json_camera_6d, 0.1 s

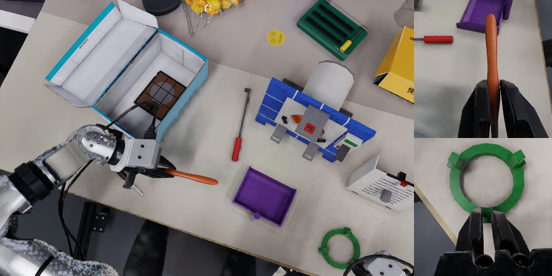R 305 260 740, -33 -23 92, 81 -56 16, 9. L -74 66 724, 77 34 53, -23 94 -27, 12. Camera 807, 0 -28 -96
{"right": {"position": [0.305, 0.260, 0.740], "rotation": [-0.477, -0.797, -0.370, 0.813, -0.560, 0.158], "gripper": 0.009}, "left": {"position": [-0.074, 0.066, 0.724], "rotation": [0.592, -0.082, -0.802, -0.232, 0.935, -0.267], "gripper": 0.012}}

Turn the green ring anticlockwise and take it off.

{"right": {"position": [0.307, 0.262, 0.740], "rotation": [-0.466, -0.806, -0.365, 0.820, -0.549, 0.165], "gripper": 0.000}, "left": {"position": [-0.074, 0.066, 0.724], "rotation": [0.593, -0.082, -0.801, -0.232, 0.935, -0.267], "gripper": 0.000}}
